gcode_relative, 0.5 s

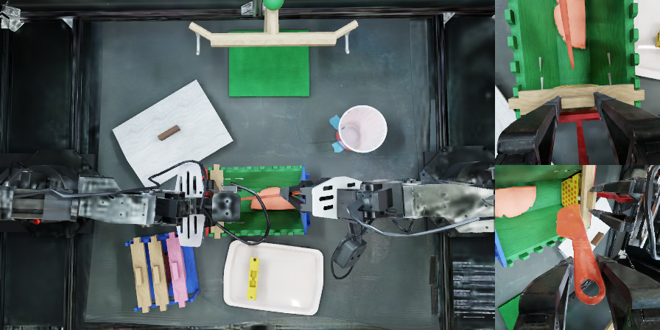R 1 -60 207, 2 72 -70, -6 70 72, 21. L -18 85 109, 0 -43 -90, -100 0 0, 33. Camera 5 0 900, 7 2 -100, -1 -100 -2

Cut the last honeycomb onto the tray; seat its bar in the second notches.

T1 G91 G1 X26.8 Y-3.5 Z-22.2 A1.9 B10.5 C-2.0 S0.0
T2 G91 G1 X0.0 Y0.0 Z0.0 A0.0 B0.0 C0.0 S0.0
